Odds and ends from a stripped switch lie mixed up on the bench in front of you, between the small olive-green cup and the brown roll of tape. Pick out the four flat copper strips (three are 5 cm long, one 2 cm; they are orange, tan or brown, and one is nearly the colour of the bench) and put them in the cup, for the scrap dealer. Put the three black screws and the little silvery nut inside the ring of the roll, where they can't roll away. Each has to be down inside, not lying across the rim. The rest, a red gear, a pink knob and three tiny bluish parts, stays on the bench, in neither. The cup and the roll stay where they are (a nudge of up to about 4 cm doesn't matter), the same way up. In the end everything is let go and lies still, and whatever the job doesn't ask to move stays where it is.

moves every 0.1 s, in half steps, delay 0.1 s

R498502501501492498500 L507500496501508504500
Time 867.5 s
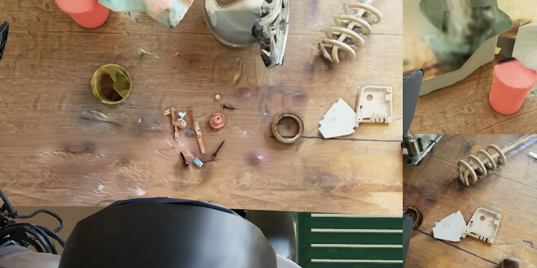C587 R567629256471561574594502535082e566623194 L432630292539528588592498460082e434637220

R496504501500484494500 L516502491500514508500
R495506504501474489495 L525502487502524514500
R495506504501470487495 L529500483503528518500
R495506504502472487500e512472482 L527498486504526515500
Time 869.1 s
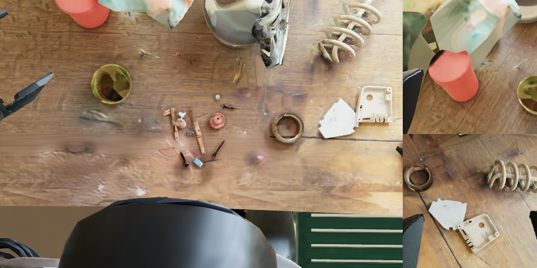C587 R564634258447570549553482583067e573612194 L448633281570544557551525418082e427630215

R490498507506470492495 L529498483502528514500e480474497
R491500505505470490500 L530498481504530515500e477468498
R495502504503470489500e516466518 L528498482504528513500
R499506502502470487500e516460518 L529498483503526512500
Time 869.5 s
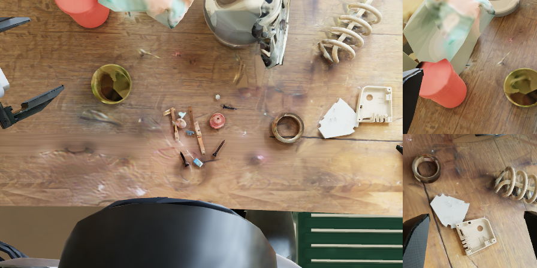C587 R563635259443572540536478591061e576608197 L452633278574550545534530411082e424626215

R495502505505468488500 L529498483504528513500
R490498509509472493500 L527496484504528513500
R491500507505472490493 L527498484504526515500e481464507
R495502504503470489493e510466528 L526498482503528518500e479458508
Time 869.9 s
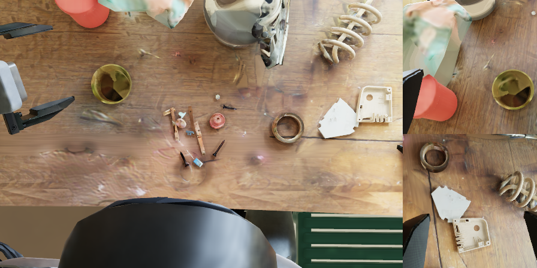C587 R562636259442575531518474595059e578603200 L457634276576556534517533407082e422624217

R497504505502472487500e510458528 L528498482502528514500
R495502505503470489500 L530496483503526510500
R490498509507470494500 L529496483503528512500
R493498506506472492500 L527498484504526513500e488464516
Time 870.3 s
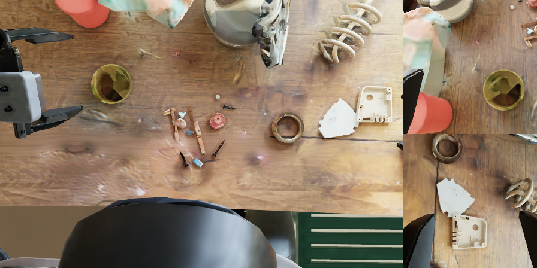C587 R561638260444580521498473596054e579598205 L461634273575563522499535406082e420618219

R495502504504472491493e502466530 L527500484504526513500e486458516
R497504503502470487493e502460535 L528498482502528514500
R495500505504472491500 L529496483503526510500
R491500507505472495500 L527498484501526512500
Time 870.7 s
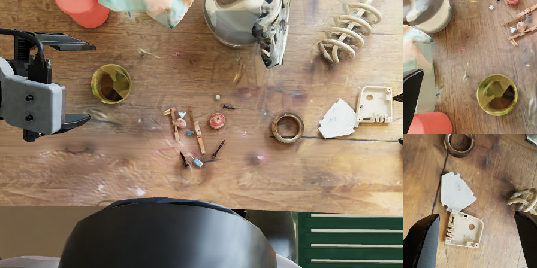C587 R561639260447584512478474594048e580594211 L465634270571569511480535408082e418613222

R493502506504470493500 L527500480502528514500
R497504503501472489500e499486532 L524500483502526514500e497464526
R502510499500472485493e498488528 L524504481501526516500e499464527
R503512497499472484493 L526502482500526515500
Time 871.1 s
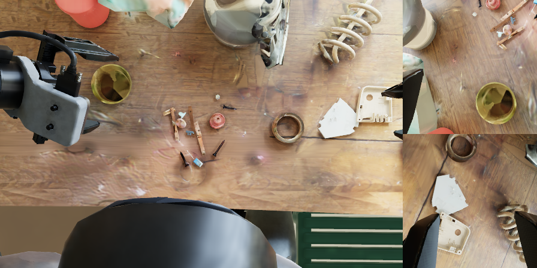C587 R559638262448585505461472588046e580594216 L470634268566575501463534414082e418609227

R502510499501472487495 L526502482499526513500
R504512499500472485495 L522506481498524515500
R505508503501470483500e497506526 L522508481499524517500
R505508503504472484500e496498524 L520506484500524515500e512490534
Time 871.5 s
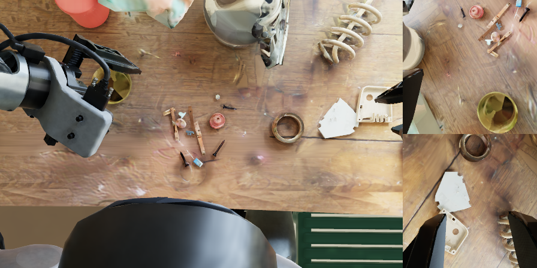C587 R558640262453588497445474579038e579596220 L475634265559580491446531422082e419606233

R507508502501472483500 L520506484500524515500e512488536
R504510501501472483500 L520508484499524517500
R503506503502472485500 L522506483500524515500
R505508503502472485493 L520506484501524516500
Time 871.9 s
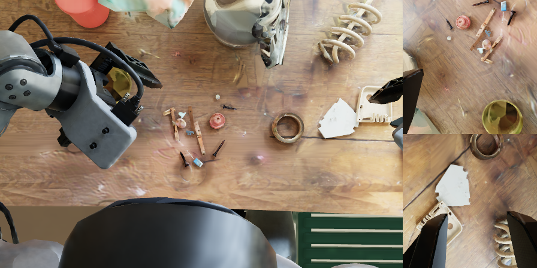C587 R557641263462592491430477568037e579596225 L479634262549585483431527433082e422606240

R503508503502470485493 L521504486501524518500e525488543
R505510503502472485500 L521502488502522516500e524480541
R504510501502472485500 L519506486501522516500
R503508503502474487500 L522506483498522515500
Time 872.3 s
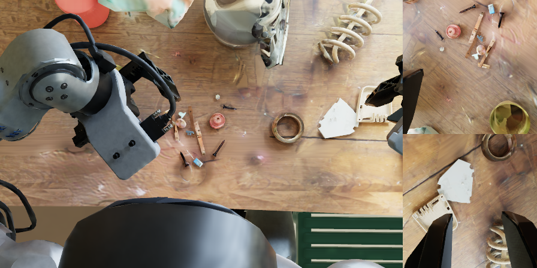C587 R557642264470594486418482554031e577595229 L483635259538590478419520445082e426605247

R504506505502474487500 L522502490502522514500
R504504505503482489500 L513500496503514510500e519476524
R505504503503484489493 L512500497503512510500e516470520
R504502505504484491493 L513500494501514510500
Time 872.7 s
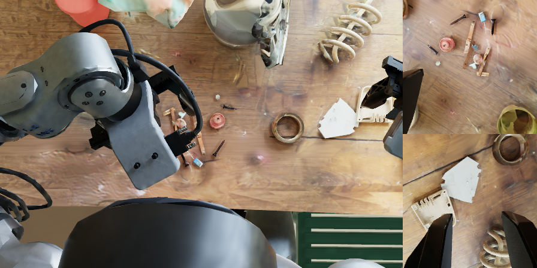C587 R557643264478596483410487542029e576594232 L486635257527593475411514456082e431604253

R500500508505480490500 L518500489498516509500
R502500508504480491500 L515498494500512508500
R502500508504484491500 L513496501502510508500e520472517
R502500508504486493500 L513496502504510505500e519466515
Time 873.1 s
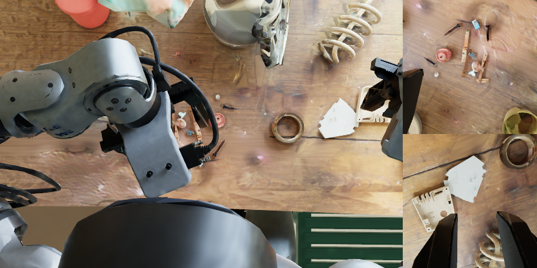C587 R556644264484597481406490532024e575594234 L488636255519594472407509465082e435601257

R504500507504488493500 L512498499502510506500
R503498510505486495500e493482512 L513500494499508504500
R501498510505488495500e493480512 L513496496501508504500
R505502505502490493500 L511494501501506504500e517470508
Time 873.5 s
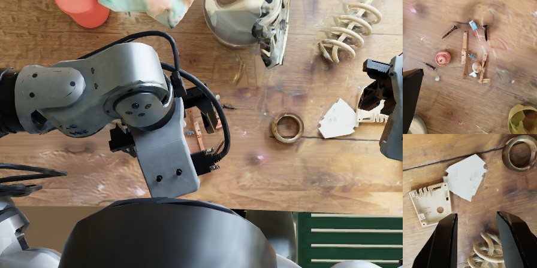C587 R555644265487597481403492524024e575593236 L490636254514595472404505472082e438597259

R507504502502492491500 L511492503503506503500e517464508
R504498507504492493500 L510494499501506502500
R501496510507490494500 L512498497499506502500
R501496510505492495500 L512496499501506502500
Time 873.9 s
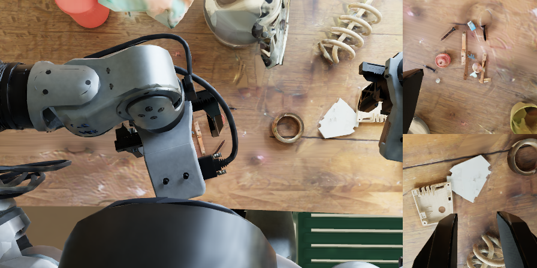C587 R556645265491598480402495520024e574592238 L491636253509595472403502476082e441593260

R501496510505490496494e493480510 L511492503502506501500e518468505
R501494512505490496494e493476510 L511492503503506503500e518462503
R508500506504492493500 L510494499501506504500
R509504502502494493500 L512498497499504502500
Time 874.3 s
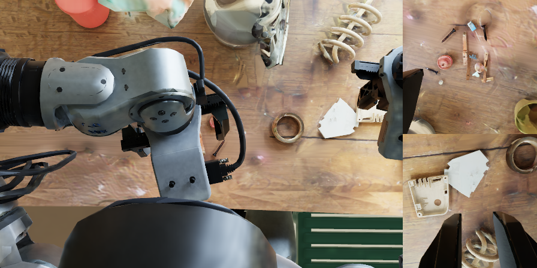C587 R555645266493598481401496514019e573590239 L492636253505596472402500481082e444590261

R502498506505492495500 L513494501501506502500
R502496508505492495500 L513492502e517474501
R500496508503494497500 L509492504e512474499
R501496510e495486505 L505494503
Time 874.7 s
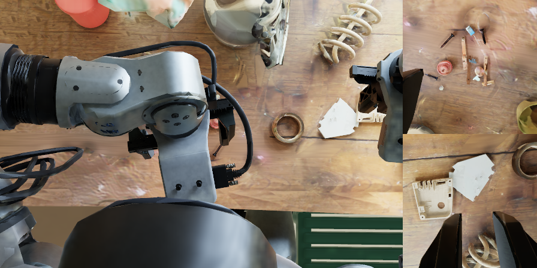C587 R555646265496598480401498511019e573589239 L493636252502596472401498484082e446589262

R501494510e495486504 L505496503
R507496509 L507492504
R505500503 L508492506
R502496506 L505492505
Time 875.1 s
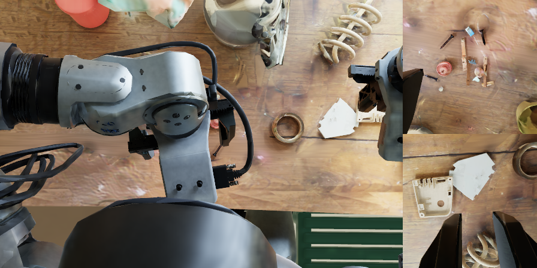C587 R555645266497598481400499510019e572588240 L493637252502596471401497484082e447587262

R499496504 L505496503
R501496504 L502496501
R501498502
hold
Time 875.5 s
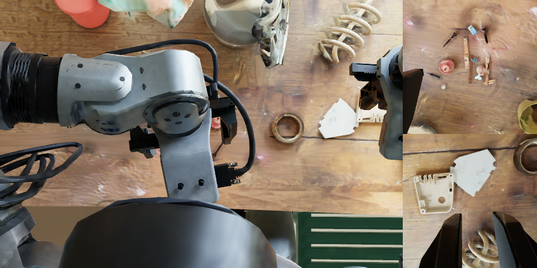C587 R556645266497598482400499510019e572588240 L494636253503596472401498484082e447587262

hold
hold
L502504501504500501460
L504508501509498502460
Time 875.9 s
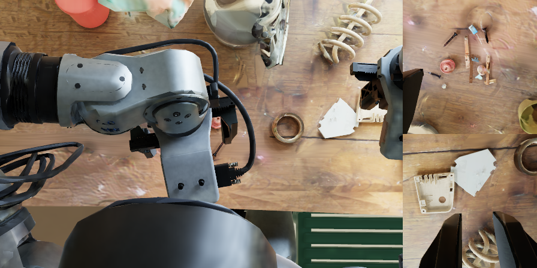C587 R556645266497598482400499510019e572588240 L494636253503596472401498484075e447586262

L505520503513496502460
L505530503514496504468
L505544505514496504481
L505552505514496504493
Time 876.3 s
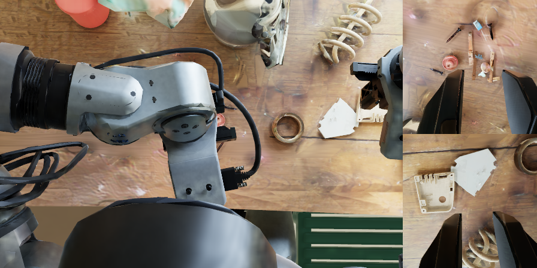C587 R556645267497598482400499510019e572588240 L496639253503597478402499481022e449586263

L503564503514496504500e526518511
L503570503514496504500
L501578504514496504500
L499574504511496503500
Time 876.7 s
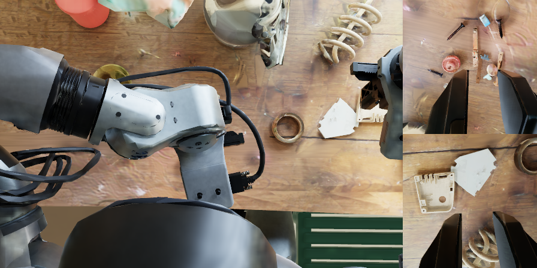C587 R556645267497598482400499510019e572588240 L497649253501599485402498479019e454589265

L497554505509496502500
L498544507509496502500
L499540504509498502500
L499540502507498502500
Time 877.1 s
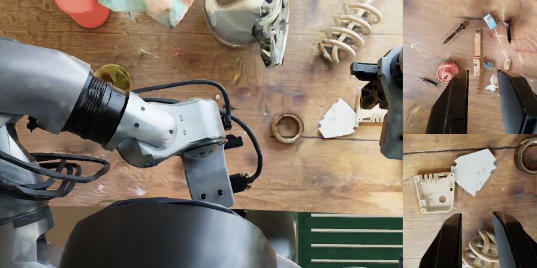C587 R556645267497598482400499510019e572588240 L498658253501599490403498477019e458594266

L497534503507498502500
L499524502
L498520501504500501500
L498518501504500501500
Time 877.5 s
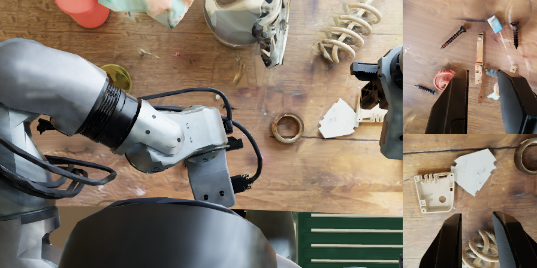C587 R556645267497598482400499510019e572588240 L498663253500600493403498476019e460598266

L498520501507500502500
L498522501507500502500
L496522501507500502500
L496516499
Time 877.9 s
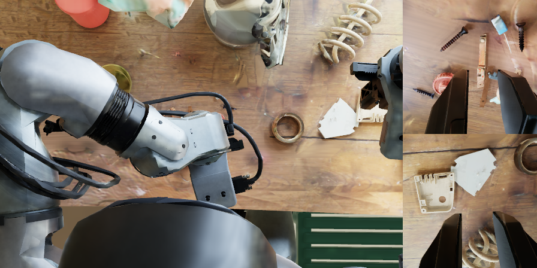C587 R556645267497598482400499510019e572588240 L498666253499600496403498475019e462599266

L498508499
L498504499
L497504497
L497504497
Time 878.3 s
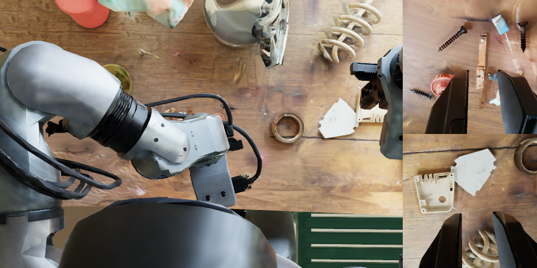C587 R556645267497598482400499510019e572588240 L498667253499600497403498475019e463600266

L498504499
hold
hold
hold
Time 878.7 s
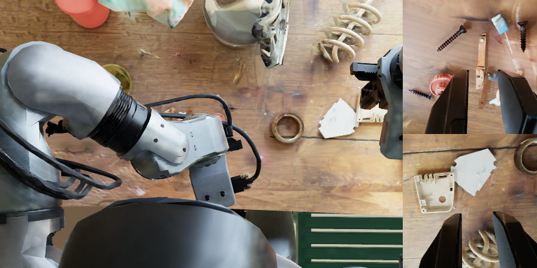C587 R556645267497598482400499510019e572588240 L498667253499600498403498475019e462600266

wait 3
L499504502
L498508507
L498512507
L500516506
L501514504
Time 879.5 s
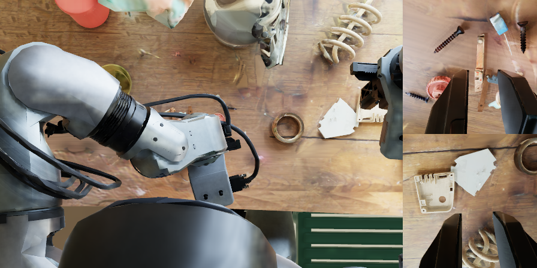C587 R556645267497598482400499510019e572588240 L497669254499600497403498475019e462601266

L502516501
L502516501
L501516502
L501514502
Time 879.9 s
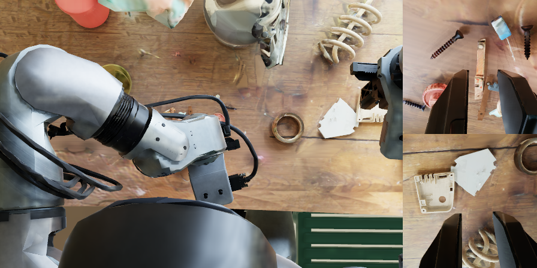C587 R556645267497598482400499510019e572588240 L497672254499600497403498475019e463603266

L501516502
L502514501
L502514501
L502512501
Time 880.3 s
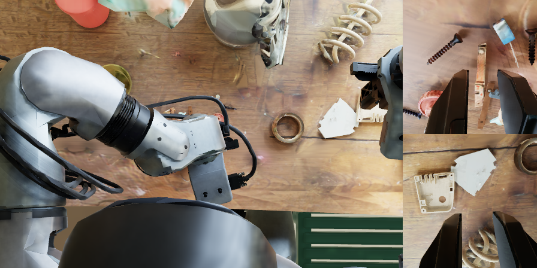C587 R556645267497598482400499510019e572588240 L497674254499600497403498475019e463605266

L501514502
L501514502
L500500500
hold
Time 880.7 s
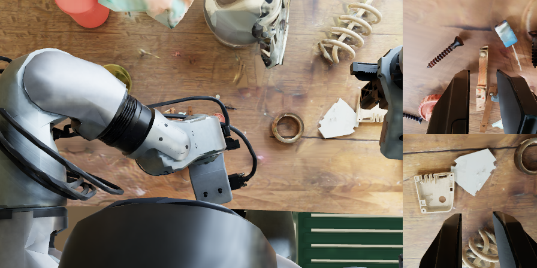C587 R556645267497598482400499510019e572588240 L497675254499600497403498476018e463605266

hold
hold
L499500498500500500482
L499500498500500500482
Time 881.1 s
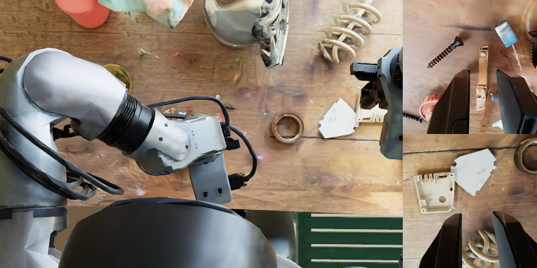C587 R556645267497598482400499510019e572588240 L497675254499600498403498476012e463605266

L498500499499500502493
hold
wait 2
L500494500
L500486500
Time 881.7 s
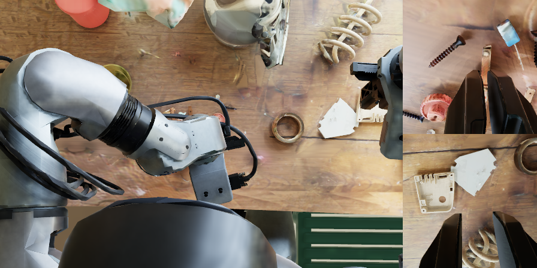C587 R556645267497598482400499510019e572588240 L497675254499600498403498476005e463605266

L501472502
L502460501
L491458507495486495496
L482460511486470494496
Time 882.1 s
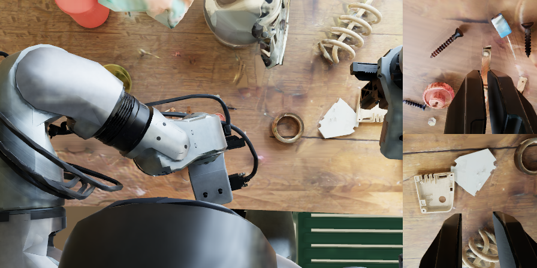C587 R556645267497598482400499510019e572588240 L497671254498600497403498475005e461602266

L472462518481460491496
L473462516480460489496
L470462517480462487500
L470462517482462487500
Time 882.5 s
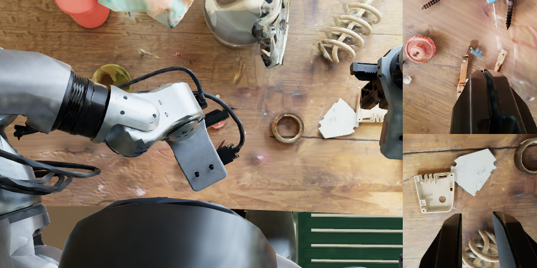C587 R556645267497598482400499510019e572588240 L491664258504599488412498452000e451599265

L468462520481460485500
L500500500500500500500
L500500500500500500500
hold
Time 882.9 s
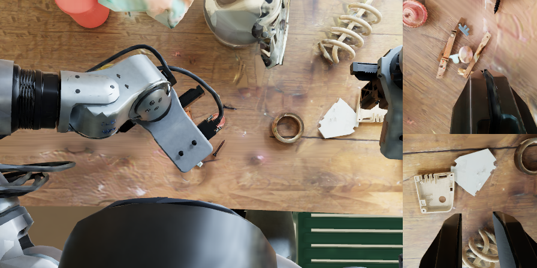C587 R556645267497598482400499510019e572588240 L487661259510598481419496441000e442597261

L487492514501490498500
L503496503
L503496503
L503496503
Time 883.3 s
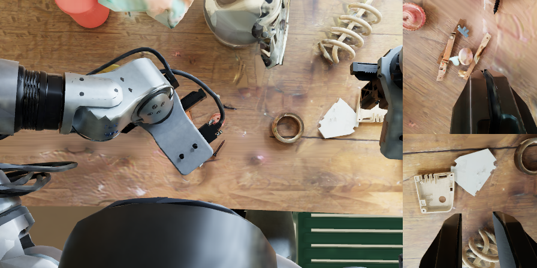C587 R556645267497598482400499510019e572588240 L486661260510598482420497440000e443597262

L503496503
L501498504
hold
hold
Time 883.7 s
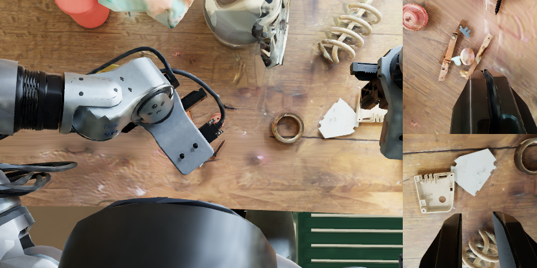C587 R556645267497598482400499510019e572588240 L487661260510598482420497440000e443597262

hold
L505502509505506503518
L507504519507512504518
L512508528510518505513
L512512534512520507500
L512518534512520507500
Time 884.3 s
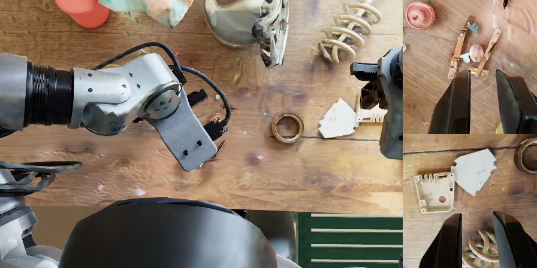C587 R556645267497598482400499510019e572588240 L488661263507599485416498445017e445597263

L509518533512518505500
L507516525509514504500
L505514517507512504500
L504514513507512504500
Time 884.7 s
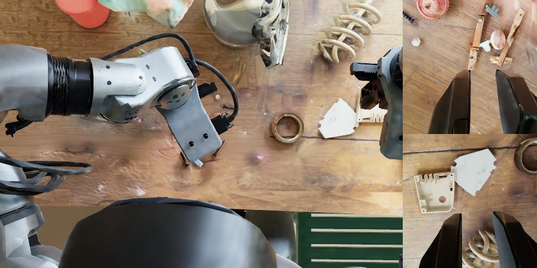C587 R556645267497598482400499510019e572588240 L490664267504599490412499453017e449598264

L503516512507512502500
L501514510507510502500
L500516508507514504500
L502518506509518504500
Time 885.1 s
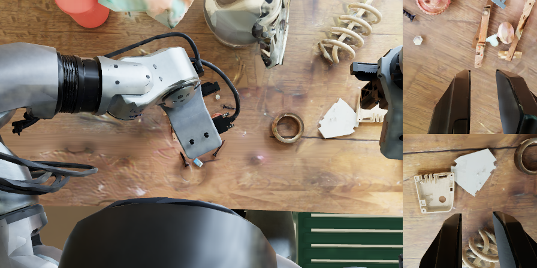C587 R556645267497598482400499510019e572588240 L491666269502600493409499459017e451599265

L501514504507514502500
L499508502504508501500
L500504500
hold
